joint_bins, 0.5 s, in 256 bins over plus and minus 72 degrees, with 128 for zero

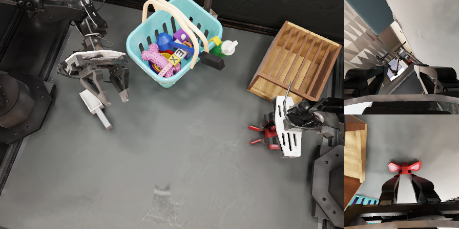R joints -26 -7 58 13 31 128, 86 -230 15, -5 20 -98, -97 -25 0, 33. L joints 47 5 42 -70 84 -93, 45 144 167, -78 -56 -28, 55 -40 -74, 59. Camera -115 -29 700, 28 8 -96, 24 -97 -1

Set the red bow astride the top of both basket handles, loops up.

128 105 113 119 165 139 0 128 128 128 128 128 128 214
